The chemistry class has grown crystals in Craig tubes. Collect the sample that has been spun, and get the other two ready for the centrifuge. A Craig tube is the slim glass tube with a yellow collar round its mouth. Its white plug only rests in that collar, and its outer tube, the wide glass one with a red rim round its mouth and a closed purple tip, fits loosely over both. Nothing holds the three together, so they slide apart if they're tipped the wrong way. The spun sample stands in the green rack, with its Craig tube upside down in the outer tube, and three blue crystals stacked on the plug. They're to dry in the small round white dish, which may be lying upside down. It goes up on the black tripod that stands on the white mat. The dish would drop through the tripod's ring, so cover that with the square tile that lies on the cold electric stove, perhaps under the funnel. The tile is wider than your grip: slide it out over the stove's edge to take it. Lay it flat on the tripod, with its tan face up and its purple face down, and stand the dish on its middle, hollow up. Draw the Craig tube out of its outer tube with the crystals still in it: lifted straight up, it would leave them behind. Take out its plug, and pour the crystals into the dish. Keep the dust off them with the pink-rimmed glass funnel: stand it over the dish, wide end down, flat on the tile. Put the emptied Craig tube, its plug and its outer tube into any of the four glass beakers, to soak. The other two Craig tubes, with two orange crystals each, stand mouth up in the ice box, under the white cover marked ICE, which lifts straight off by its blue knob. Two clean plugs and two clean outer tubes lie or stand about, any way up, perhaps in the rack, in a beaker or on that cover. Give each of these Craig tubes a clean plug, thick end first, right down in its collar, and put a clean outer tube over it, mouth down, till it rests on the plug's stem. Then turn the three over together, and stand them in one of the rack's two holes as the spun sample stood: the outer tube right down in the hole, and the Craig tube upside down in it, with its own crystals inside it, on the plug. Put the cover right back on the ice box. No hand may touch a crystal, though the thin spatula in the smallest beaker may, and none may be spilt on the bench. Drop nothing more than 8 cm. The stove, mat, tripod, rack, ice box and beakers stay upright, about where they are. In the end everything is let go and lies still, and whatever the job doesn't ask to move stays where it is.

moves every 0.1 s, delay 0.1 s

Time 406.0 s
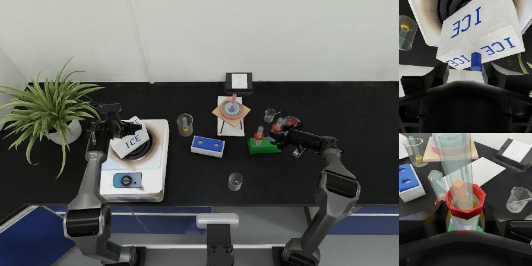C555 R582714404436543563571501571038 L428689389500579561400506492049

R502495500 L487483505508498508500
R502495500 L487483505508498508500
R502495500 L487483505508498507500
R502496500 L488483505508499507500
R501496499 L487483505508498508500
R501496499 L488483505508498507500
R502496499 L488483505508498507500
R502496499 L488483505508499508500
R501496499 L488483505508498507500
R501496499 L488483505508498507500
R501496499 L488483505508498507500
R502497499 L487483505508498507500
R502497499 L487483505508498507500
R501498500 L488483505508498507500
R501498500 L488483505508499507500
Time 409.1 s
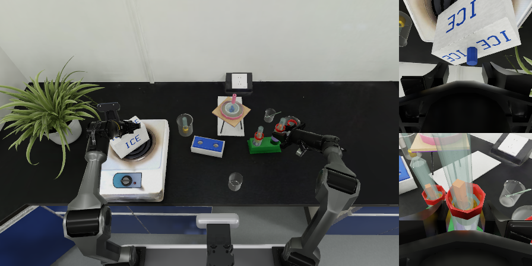C555 R587718406438546563571499571038 L427687390497577564400503491049

R501522500500499499490 L495491501503499504500
R500525499 L495491501503499504500
R500522498 L494491501503500504500
R500521497 L495491500503500504500
R499519497 L494492500503500504500
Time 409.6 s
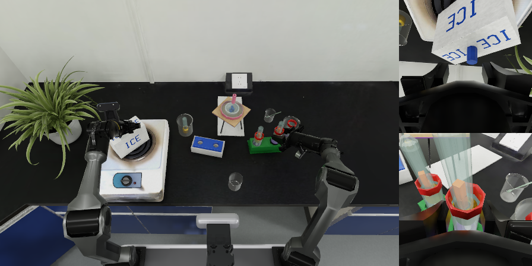C555 R587725407438547563570497571038 L427687390497577564400503491049

R499518497498500501490 L494492500503500504500
R499517497 L494492500503500504500
R499515496 L495492500503500504500
R499518496 L495492500503500504500
R499520496 L495492500503500504500
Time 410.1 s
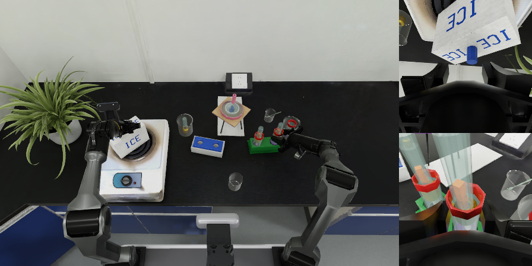C555 R587728407438546563570498571038 L427687390497577564400503491049

R499520496 L494492500503500504500
R499515496 L494492500503500504500
R498512496 L495493501503500504500
R498510496 L496494501503500504500
R498509496 L495494501503500503500
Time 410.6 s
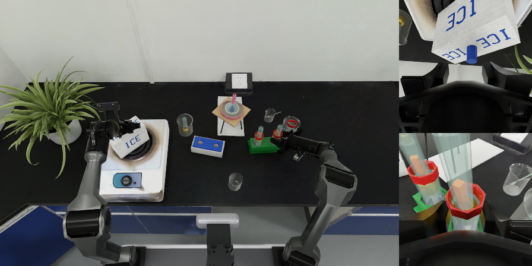C555 R587731407438547563571498571038 L426686390496576565400503491049

R498508496 L496494500502500503500
R498508496 L496495500502500503500
R498507496 L496495500502500503500
R498507496 L496495500502500503500
R499506496 L496495500502500503500
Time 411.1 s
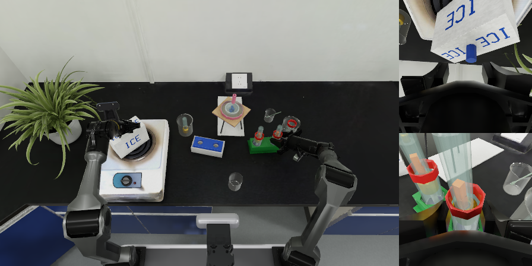C555 R587731407438547563571498571038 L426686391496576565400502491049

R499506496 L496495500502500503500
R498506496 L496495500502500503500
R498506496 L496495500502500503500
R498506496 L498497500
R499506496
R499506496
R498506496
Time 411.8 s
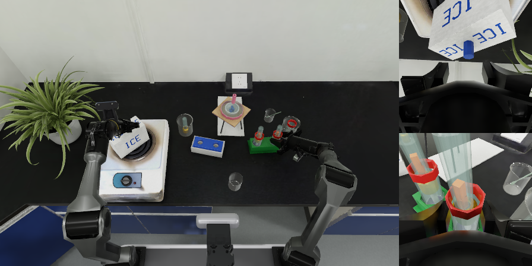C555 R587731407438547563571498571038 L425684391494574566400500491049

R499506496
R499505496
R499505496
R499505496
R499506496
R499505497
R499505497
R499504497
R499503497
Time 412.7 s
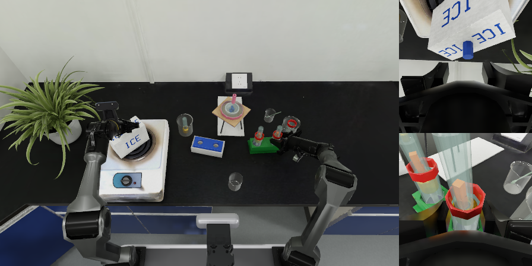C555 R587732406438547563571498571038 L425685391494574566400500491049

R498503497
R499503497
R499503497
R498503497
R498503497
R499503497
R499503497499498500520 L497512506499499500500
R499503497499498500520 L495524511
R499503497499499501516 L494529515
R498503497 L494532516
R503493492 L494526513
R509484486499499500500 L494520511
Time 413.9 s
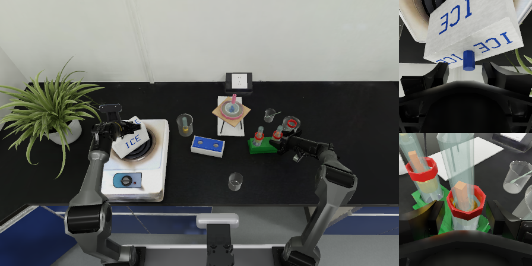C555 R588732406438547563571498570056 L425693395494575566400499492049

R514473481 L495512507
R516467478 L495507504
R514467479 L496504502
R516471476498506501500 L496504501
R519474473497512501500 L496504501
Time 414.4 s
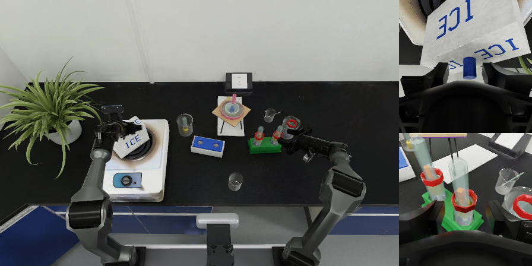C555 R594720400439547564572498570056 L425696397494575566400499492049

R515483479497512501500 L495504501
R517487480498514500500 L496504500499498500460
R517490480498515500500 L496504500499498500460
R517491481498515501500 L495503500499498500465
R513495489499511501500 L496503501499499499482
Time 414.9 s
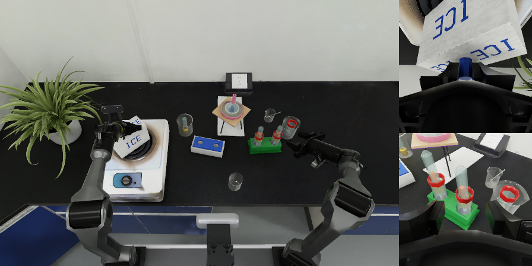C555 R600710390450547573582498557056 L424696397493575566400499491018

R511497491499510501500 L496503501499499499482
R510498491499509501500 L496503500499499499482
R511499491498509501500 L496503500
R510500493498508501500 L497503501
R509502494498507502500 L497503501
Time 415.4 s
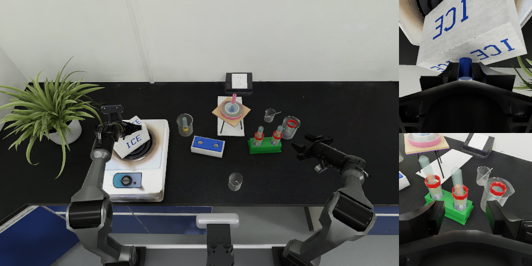C555 R603706385459547578588497548056 L424696397493575566400499491018

R509503495498507502500 L497503501
R509503495498507502500 L496503501
R509503495498507501500 L496503501
R508504497498506501500 L498503501
R506506499498504501500 L498503501
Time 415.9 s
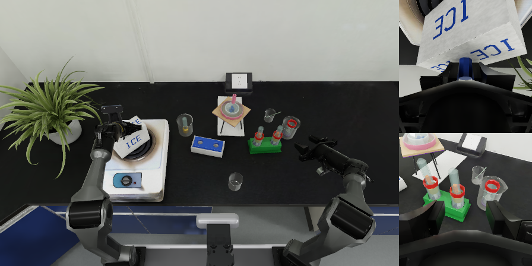C555 R605703382464546581591497542056 L424696397493575566400499491018

R505508501498503501500 L498503501
R505508501498503502500 L498503501
R505508501498503502500 L498503501
R505508502498503501500 L498503500
R504508502498502501500 L498502500
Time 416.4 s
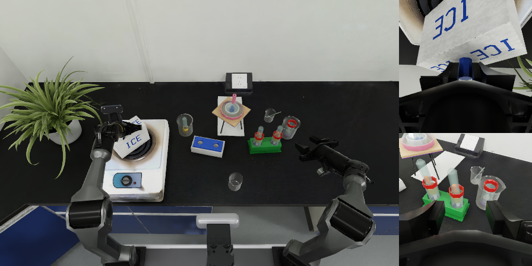C555 R606703382465546582591497541056 L424696397493575566400499491018

R504509502498502501500 L499502500
R504509502498502501500 L499502500
R504508502498502501500 L499502500
R504509502498502501500 L499502500
R504509502498502501500 L499502500
R504509502498502501500 L499502500
R504509502498502501500 L499502500
R504509501498502500500
R503508501
R503508501
R503507501
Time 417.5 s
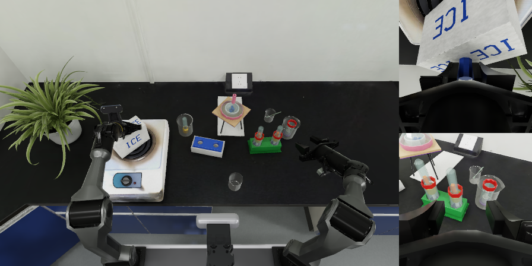C555 R606703382466546582592497540056 L424696397493575566400500490018

R502507501
R502507502
R502507502
R502506502
R502506501
R502506501
R502506502
R502506502
R502506501 L500489500501500501490
R502506501 L500477501502500501490
R502506502 L509470501503504501490
R502506502 L518462500504508501490
R502506501 L540463501506514501490
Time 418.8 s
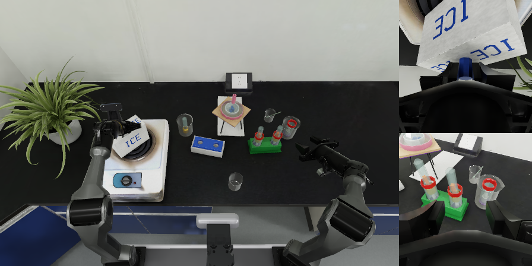C555 R606703382466546582592497539056 L424693397494576565400498493018

R502506501 L561467502507520500490
R502506502 L578474503507523499490
R502506502 L584476502507525499490
R502506501 L585479501508524499490
R502506501 L585482501508524499490
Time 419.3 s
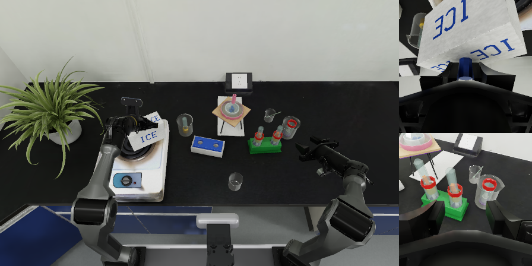C555 R606703382466546582592497539056 L447689399510574567402497519018

R502506502 L584483500508523499490
R502506502 L584481500509523498490
R502506501 L584482498509522497490
R502506501 L583483497509522496490
R502506502 L582486495508522496490
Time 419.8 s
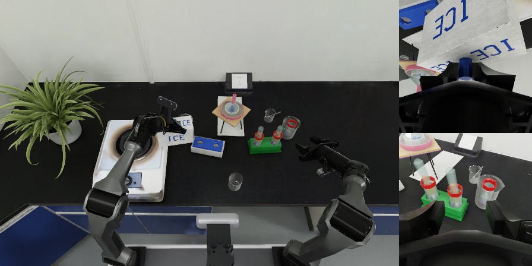C555 R606703382466546582592497539056 L479692399530573562413494549018

R502506502 L582487494508522496490
R502506501 L575488493508521496490
R502506501 L569488492509520495490
R502506502 L549488493508514495490
R502506502 L534488495507510495490
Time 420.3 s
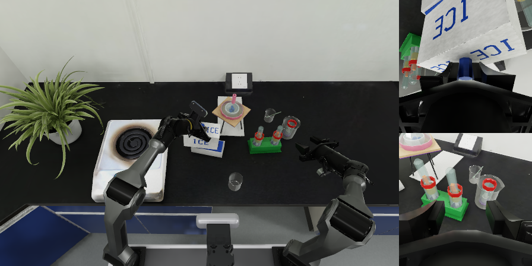C555 R606703382466546582592497539056 L506701398546572552431491572018

R502506501 L520480496507505494490
R502506501 L513473496506502494490
R502506502 L511469494505501493490
R502506502 L510470493505501493490
R502506501 L510470493505501494490
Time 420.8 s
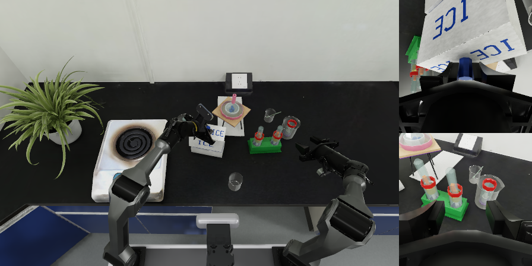C555 R606703382466546582592497539056 L510704399549571551436490576018

R502506501 L510470493504501494490
R502506502 L509470493504500494490
R502506501 L509470493504500494490
R502506501 L509470493504501494490
R502506502 L509470493504501494490
R502506502 L509470493504501494490
R502506501 L509470493504500494490
R502506502 L509470493504500494490
R502506502 L509470493504501494490
R502506501 L509470493504501494490
R502506501 L509470493504501494490
R502506502 L509470493504500494490
R502506502 L509470493504500494490
R502506501 L509470493504501494490
R502506501 L509470493504501494490
R502506502 L509470493504501494490
R502506502 L509470493504500494490
R502506501 L509470493504500494490
R502506501 L509470493504501494490
R502506502 L509470493504501494490
R502506502 L509470493504501494490
R502506501 L509470493504500494490
R502506501 L509470493504500494490
R502506502 L509470493504501494490
R502506502 L509470493504501494490
R502506501 L509470493504501494490
R502506501 L509470493504500494490
R502506502 L509470493504500494490
R502506502 L509470493504501494490
R502506501 L509470493504501494490
R502506501 L509470493504501494490
R502506502 L509470493504500494490
R502506502 L509470493504500494490
R502506501 L509470493504500494490
R502506501 L509470493504501494490
R502506502 L509470493504501494490
R502506502 L509470493504501494490
R502506501 L509470493504500494490
R502506501 L509470493504500494490
R502506502 L509470493504501494490
R502506502 L509470493504501494490
R502506501 L509470493504501494490
R502506501 L509470493504500494490
R502506502 L509470493504500494490
R502506502 L509470493504500494490
R502506501 L513472490505503493490
R502506501 L516475486505505492490
R502506502 L515477487505504492490
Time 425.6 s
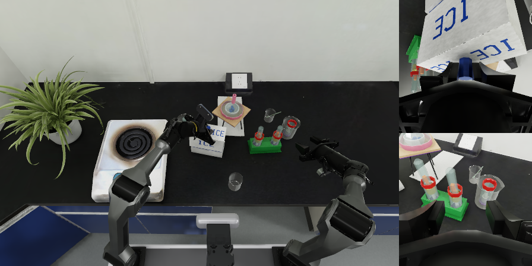C555 R606703382466546582592497539056 L511705399550570551436490577018

R502506502 L513477490505502493490
R502506501 L511475492505501493490
R502506501 L510475493505501493490
R502506502 L509475494504501494490
R502506502 L507474495503501494490
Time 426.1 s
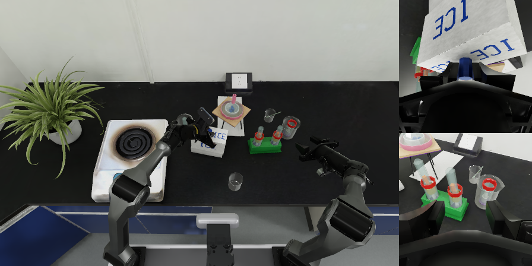C555 R606703382466546582592497539056 L513707398552569550438490578018

R502506501 L506474496503500494490
R502506501 L505474497503500494490
R502506502 L504474499503500494490
R502506502 L504474499503500494490
R502506501 L504474500503500494490
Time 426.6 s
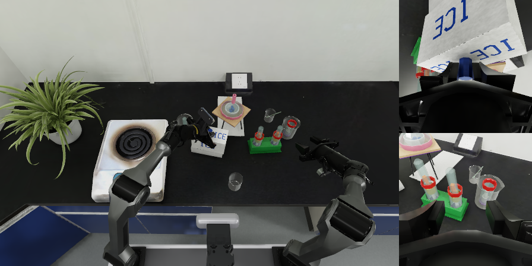C555 R606703382466546582592497539056 L513707398553568550439489579018

R502506501 L503475501503500494490
R502506502 L504476499503500495490
R502506502 L505477497502500495490
R502506501 L505478496502500495490
R502506501 L505479496502500495490
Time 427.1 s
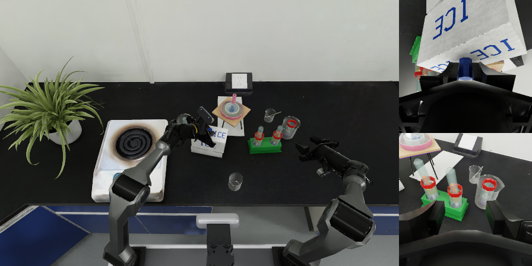C555 R606703382466546582592497539056 L513707399553568550439489579018

R502506502 L505479496502500495532
R502506502 L505478496502500495532
R502506501 L505478496502499495525
R502506501 L506475495503499494506
R502506502 L506474495503499494500
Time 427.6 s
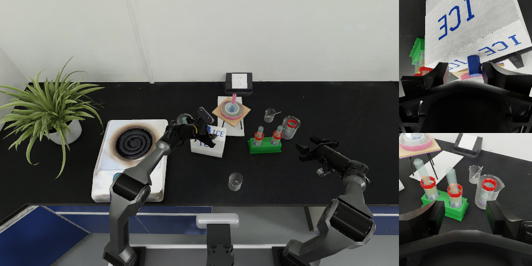C555 R606703382466546582592497539056 L512708399553569550439490579048

R502506502 L505474495503500495500
R502506501 L505474494502500495500
R502506501 L505474494502500495500
R502506502 L505474494502500494500
R502506502 L506474494503500495500
R502506501 L506474494502500495500
R502506501 L506474494502500494500
R502506502 L505474494502500495500
R502506502 L506474494503500495500
R502506501 L506474494502500494500
R502506501 L505474494502500495500
R502506502 L505474494502500495500
R502506502 L506474494502500495500
R502506501 L506474494503500495500
R502506501 L506474494503500495500
R502506502 L505474494502500495500
R502506502 L505474495502500495500
R502506501 L505474494503500495500
R502506501 L505474494503500495500
R502506501 L505474494503500495500
R502506502 L505474494502500495500
R502506502 L505474494502500495500
R502506501 L505474494502500495500
R502506501 L506474494502500495500
R502506501 L506474494503500495500
R502506501 L506474494503500495500
R502506501 L505474494502500495500
R501506501 L499466490502500495500
R501504501 L494458486502500496500
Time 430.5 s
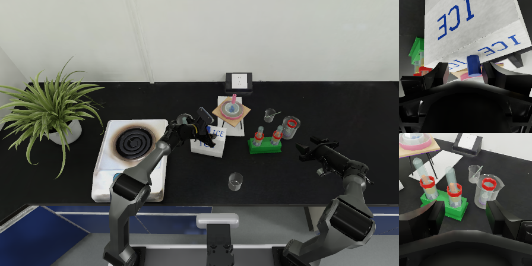C555 R607704382467546582592497539056 L512709399553568550439490579049

R500503501 L485447478501499496500
L476439474501497497500
L465441470501493497500
L456448468500490497500
L451456467500488497500
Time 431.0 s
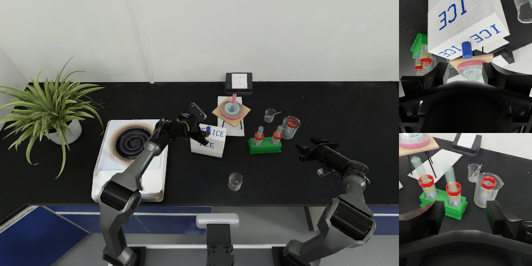C555 R607705382467547582592497539056 L503696394550569552436489576049

L448461467500487498500
L449463468501487498500
L451465469501488498500
L470473478501492497500
L487482486501496497500
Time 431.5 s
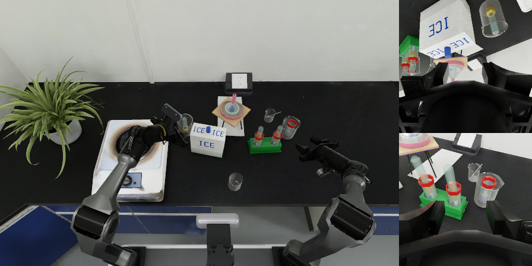C555 R607705382467547582592498539056 L480684384539570560424488564049

L499489491501499497500
L503491493
L503490493
L504489494501500497500
L504489494501500497500
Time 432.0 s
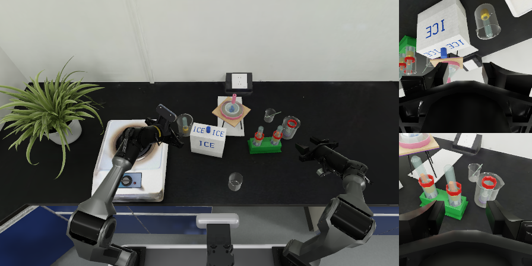C555 R607705382467547582592498539056 L478683383538570561422488562049

L504489494501500497500
L504489494501500497500
L504489494501500497500
L503490495
L503492496
L503495498
L504496499
L504496499
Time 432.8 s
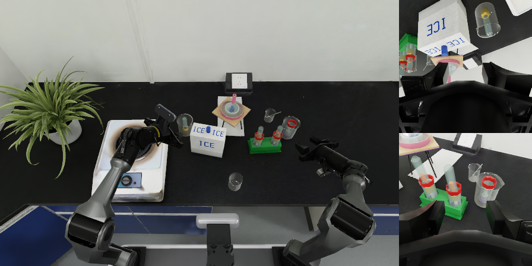C555 R607705382467547582592498539056 L477682381538569561422489561049

L504497499
L504496499
L503496499
L504496499
L504496499
L504496499
L504496499
L504496499
L503497499
L503497500
L502498500
L501498500
hold
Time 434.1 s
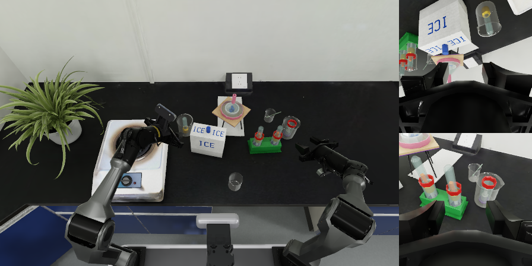C555 R607705382467547582592498539056 L478681381539569561422489562049

hold
hold
hold
hold
hold
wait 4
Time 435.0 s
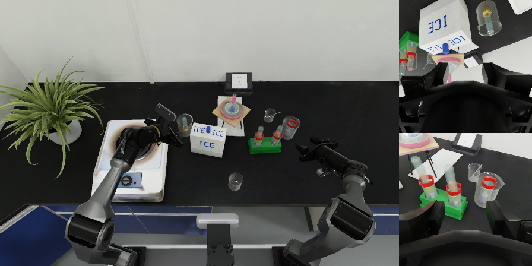C555 R607705382467547582592498539056 L478681381539569561422490562049

hold
hold
hold
hold
hold
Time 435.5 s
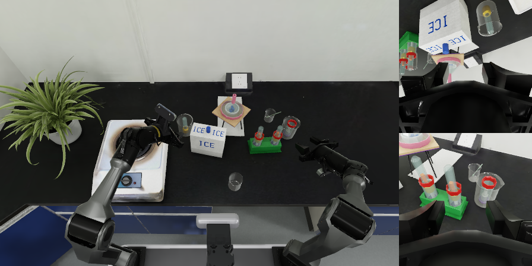C555 R607705382467547582592498539056 L478681381539569561422490562049

hold
hold
hold
hold
hold
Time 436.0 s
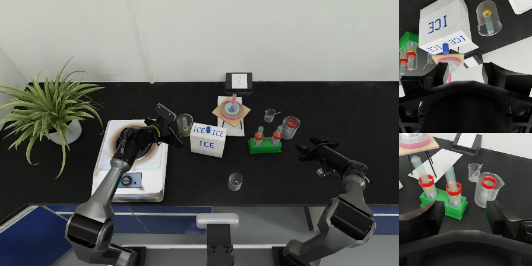C555 R607705382467547582592498539056 L478681381539569561422490562049

done
